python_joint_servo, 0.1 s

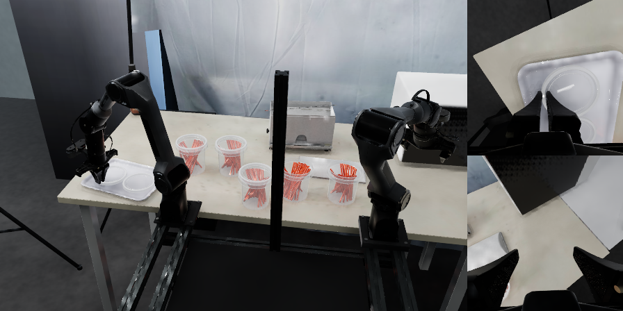R joints -35 55 -34 4 40 -6, 200 -428 193, 49 -30 -81, -52 -85 0, 100. L joints 64 109 -57 4 38 -3, 136 607 25, 4 9 -100, 91 -41 0, 8. Camera -966 -34 836, 85 14 -52, 16 -99 0
right.servo_j([-0.613, 0.964, -0.590, 0.070, 0.695, -0.107])
right.gripper.move(0.100)
left.servo_j([1.123, 1.907, -0.989, 0.062, 0.668, -0.047])
left.gripper.move(0.008)

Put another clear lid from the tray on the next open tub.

left.servo_j([1.060, 1.774, -1.054, 0.050, 0.871, -0.037])
left.gripper.move(0.000)
